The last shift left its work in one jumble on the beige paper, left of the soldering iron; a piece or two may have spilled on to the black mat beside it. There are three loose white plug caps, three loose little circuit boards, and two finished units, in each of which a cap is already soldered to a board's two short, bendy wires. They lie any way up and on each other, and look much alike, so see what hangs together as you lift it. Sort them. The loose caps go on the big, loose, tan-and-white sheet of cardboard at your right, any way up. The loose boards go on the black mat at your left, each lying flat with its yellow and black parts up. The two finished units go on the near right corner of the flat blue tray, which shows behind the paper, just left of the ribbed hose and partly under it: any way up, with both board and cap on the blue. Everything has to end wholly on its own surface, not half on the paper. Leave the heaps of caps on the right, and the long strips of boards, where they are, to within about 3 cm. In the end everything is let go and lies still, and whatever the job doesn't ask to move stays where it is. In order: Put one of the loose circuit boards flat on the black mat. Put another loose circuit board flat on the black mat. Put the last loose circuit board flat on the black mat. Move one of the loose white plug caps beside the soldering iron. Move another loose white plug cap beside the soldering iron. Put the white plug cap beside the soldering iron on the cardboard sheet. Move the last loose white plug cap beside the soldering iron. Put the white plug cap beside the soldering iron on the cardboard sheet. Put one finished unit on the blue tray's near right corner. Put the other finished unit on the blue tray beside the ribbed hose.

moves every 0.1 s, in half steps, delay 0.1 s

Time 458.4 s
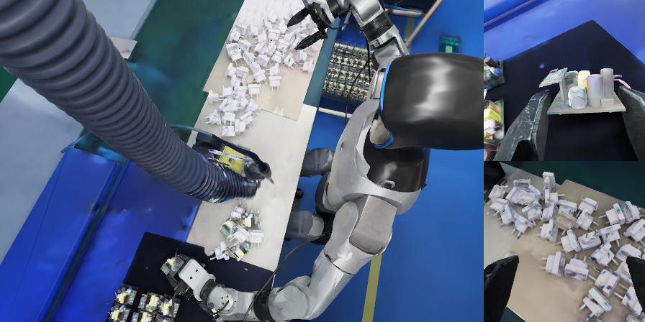C572 R536650394421559481482507598083e595634365 L454687240418536545556530577048e529644227

L499498496
hold
hold
hold
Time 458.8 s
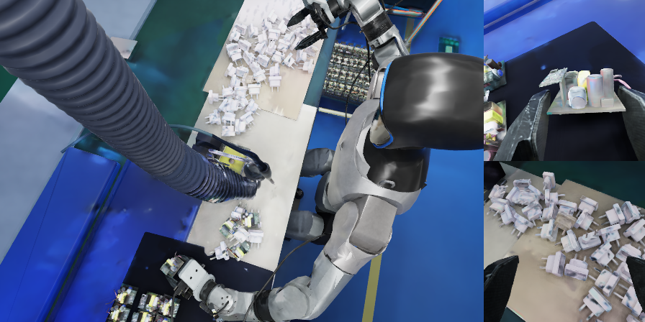C572 R536650394421559481482507598083e595634365 L454687240418536545556531577048e529643227

L500500500500500500515
L500500500500500500515
L500500500500500500513
hold
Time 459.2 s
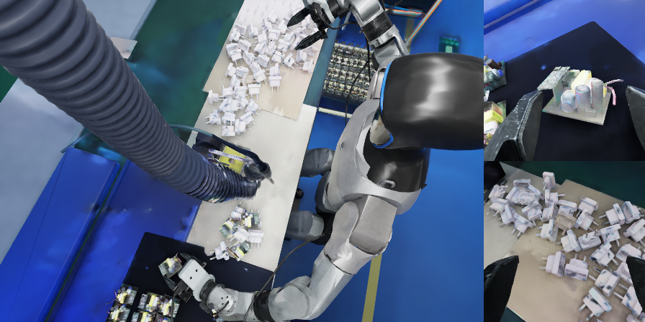C572 R536650394421559481482507598083e595634365 L454687240418536545556531577060e529643227

hold
hold
hold
L525478487
L551456476499502498500
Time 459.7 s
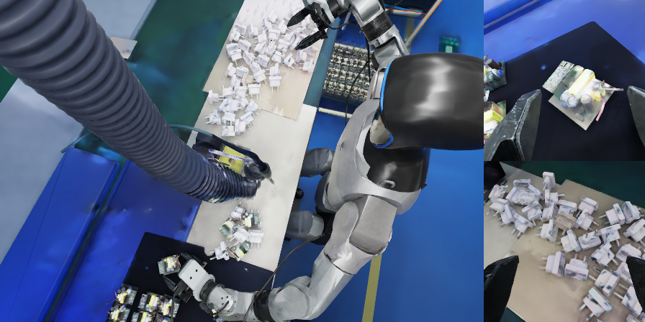C572 R536650394421559481482507598083e595634365 L455686239418537544556532577061e530642226

L566438488501516496500
L563438510503528490500
L563454518502536487500
L559460518502538487500
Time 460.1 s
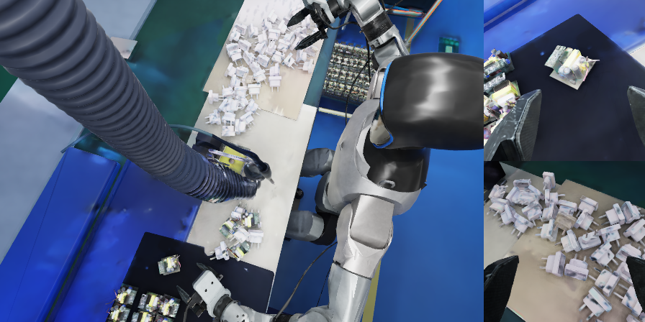C572 R536650394421559481482507598083e595634365 L469678235428546553568531566061e537629217

L557464518500538487500
L560468520497538486500
L564474531495538487500
L566480538497538486500
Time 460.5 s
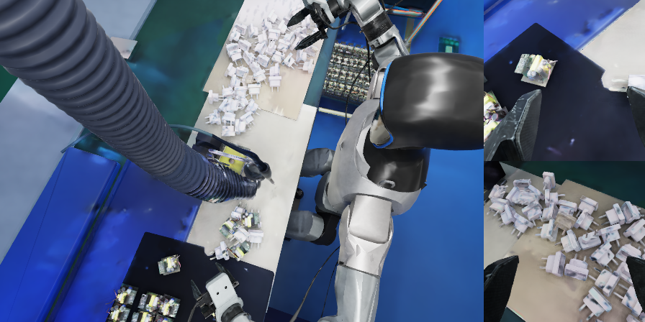C572 R536650394421559481482507598083e595634365 L479674237445553565583526549061e538620215

L569488546497538486505
L570496550497534486500
L556502540496526489500
L557506542496524489500
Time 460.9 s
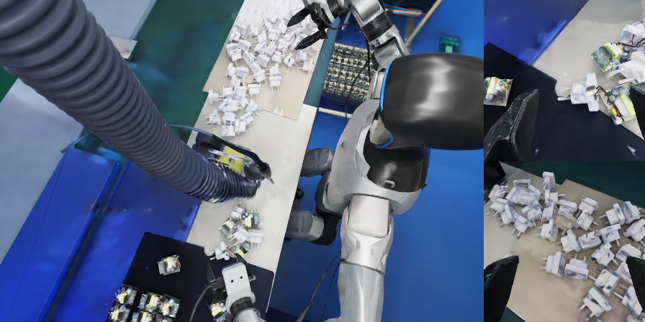C572 R536650394421559481482507598083e595634365 L492671246467559574594519527066e537612216

L555508542496524489500
L557510544495524487500
L540510529497516491500
L534512520495512491506
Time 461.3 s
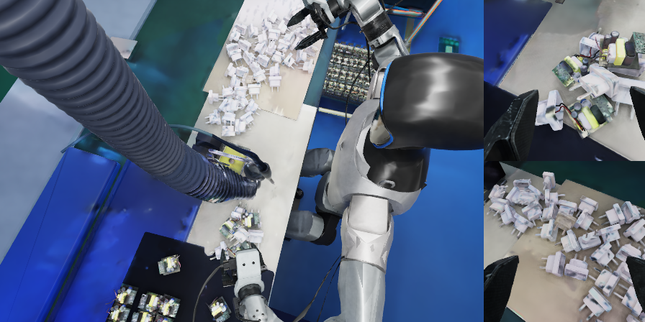C572 R536650394421559481482507598083e595634365 L499672253481561577598515513066e536608217

L531512517495510493506
L532510519495510493500
L529510515497508492500
L525510512497508492500
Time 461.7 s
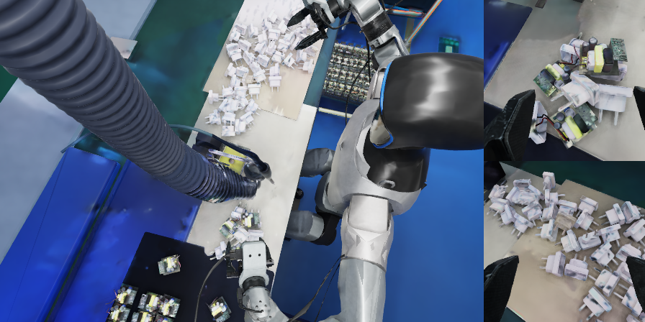C572 R536650394421559481482507598083e595634365 L503672256487563576599513507071e536606218

L522508509497506492500
L518508509496506495500
L516506509499506496500
L517506511499506496500
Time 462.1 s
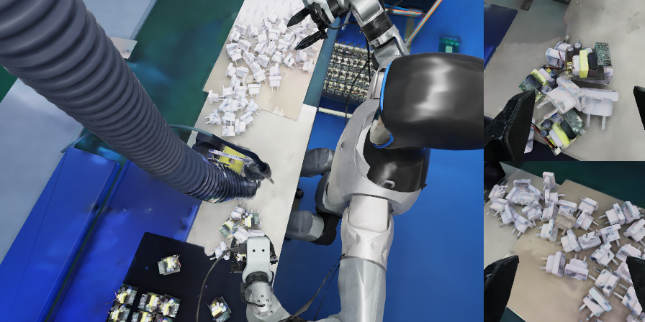C572 R536650394421559481482507598083e595634365 L506673258491565576599510503071e535606218

L513504508
L508504506
L504504501
L504504499
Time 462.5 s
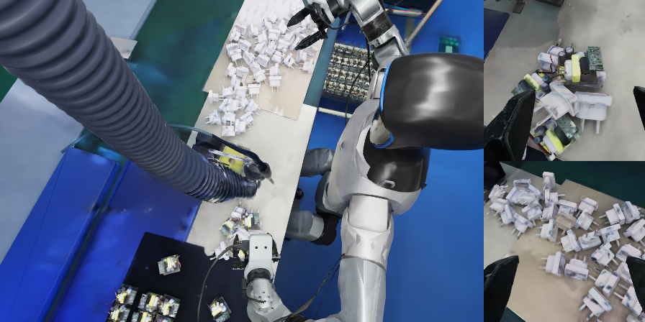C572 R536650394421559481482507598083e595634365 L508673259493565576600510501071e535606218

L502504499
L502504499
L502504499
L502502499
hold
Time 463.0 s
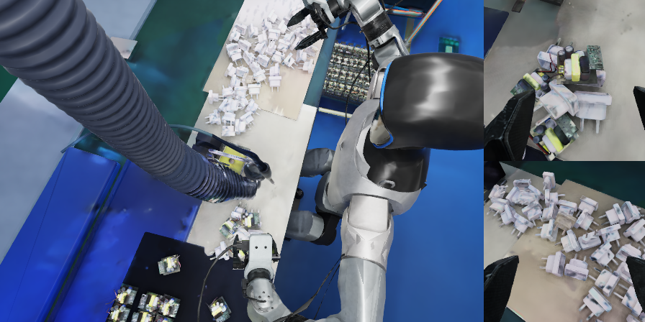C572 R536650394421559481482507598083e595634365 L508674259493565576600509501071e536607217

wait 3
L499520522499500496500
L498542543498500494500
L497536539
L497534535
L497534533
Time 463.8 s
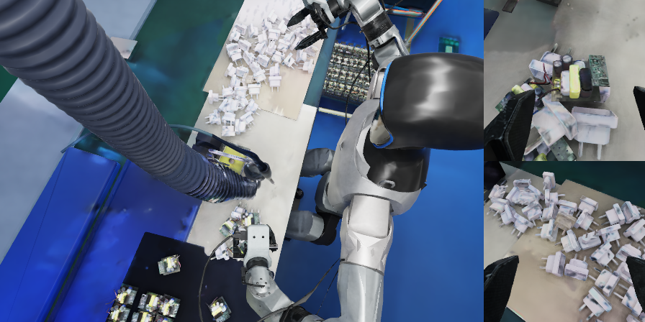C572 R536650394421559481482507598083e595634365 L507679265494565576600507502071e537614216

L496534537
L499530528
L501518515
L505508507
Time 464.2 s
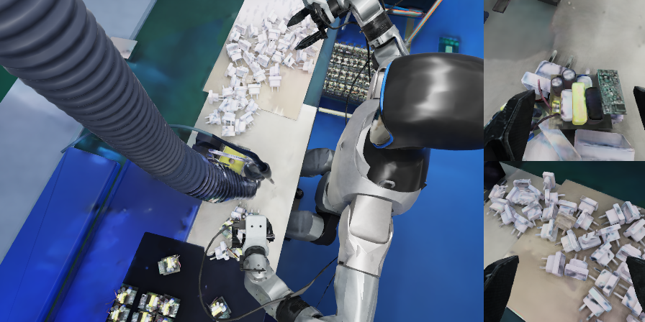C572 R536650394421559481482507598083e595634365 L507684270495565576600507501071e537621215

L501500504500502500460
L501498504502502499460
L501498504500502500460
L501498502500500500460
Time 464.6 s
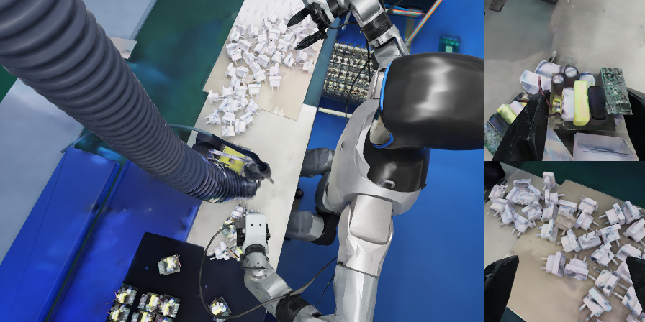C572 R536650394421559481482507598083e595634365 L507685271495565575600506501049e537623215

L501500502500500500460
L501500502500502500460
L501478496
L499458492
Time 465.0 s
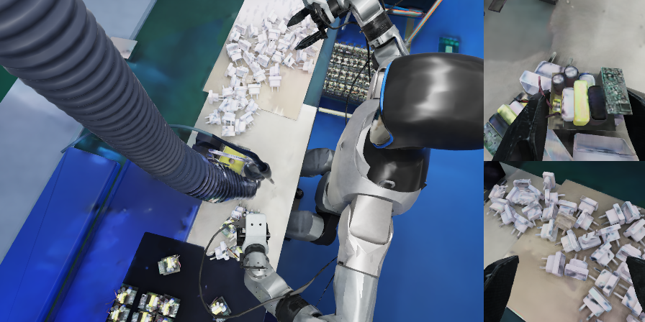C572 R536650394421559481482507598083e595634365 L507685271495566575600507501049e537621215

L500428483
L498410482509498501490
L494434489509498501490
L490462508511496502490
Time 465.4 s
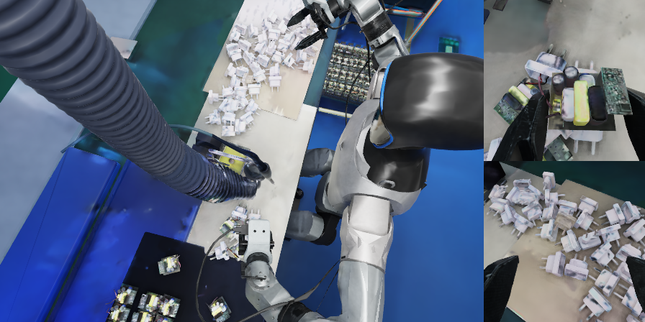C572 R536650394421559481482507598083e595634365 L508674265498569573600505498049e536608217

L493486509509496501490
L495494504
L494494502
L494496502
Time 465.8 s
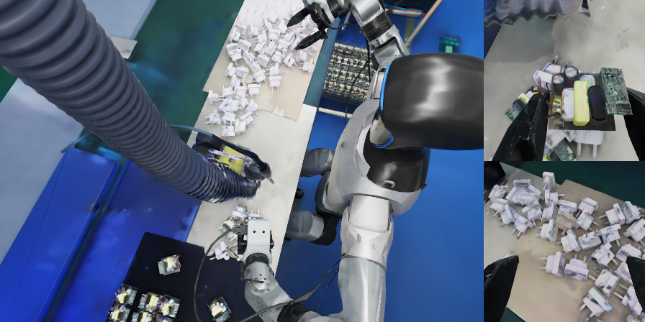C572 R536650394421559481482507598083e595634365 L508673266497567575600506499049e535605218

L496496501
L496498499
hold
hold
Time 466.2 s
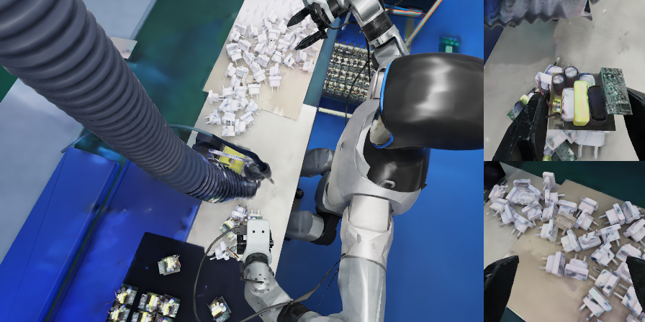C572 R536650394421559481482507598083e595634365 L508672266496566575600506500049e535605218

hold
L481498477499494503490
L465494453497488503490
L452492434493482505490
L463494447495486504490
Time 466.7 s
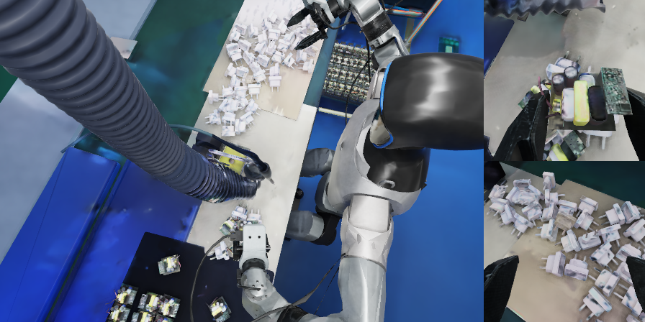C572 R536650394421559481482507598083e595634365 L503671261491566574600507505049e535605218

L462496445495486504490
L456496439495484504490
L448496429493482505490
L458496447493486505490
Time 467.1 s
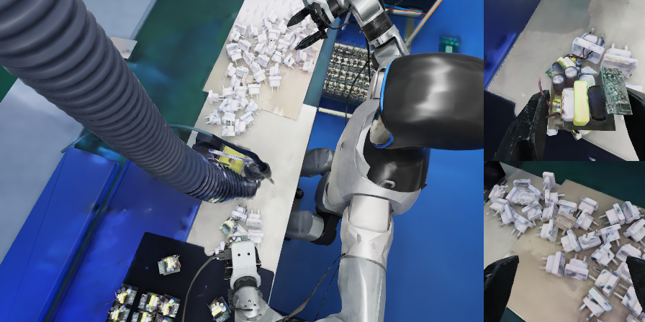C572 R536650394421559481482507598083e595634365 L496670251484568571599510514049e535606218

L456500447493484505490
L447502444491480505490
L437506433490476508490
L452504447489482506490
